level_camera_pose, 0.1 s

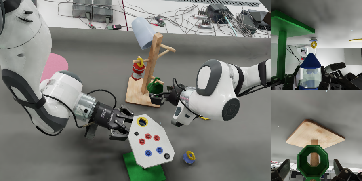R 195 685 594, -42 63 66, -84 1 -54, 85. L 108 672 399, 95 24 -20, 20 3 98, 40. Camera 787, 11 75 65, 99 -14 0
R549671398458563566416501446085 L527668350595524480520503598040

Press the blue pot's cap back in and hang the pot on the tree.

R554662390459563566415500447085 L527668350595524480520503598001
